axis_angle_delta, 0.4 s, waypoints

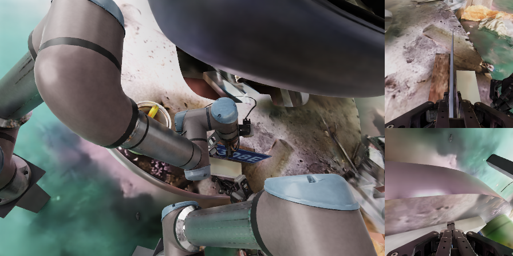R 377 -320 27, 31 68 -66, -64 67 38, 0. L 488 -292 125, 22 -52 -82, -92 -40 0, 18. Camera -5 -4 847, 54 -13 -83, 41 -82 39

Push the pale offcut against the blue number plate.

right position: 0.9 0.3 0.0; gripper: 0.0
left position: 0.1 0.0 -0.1; gripper: 1.8
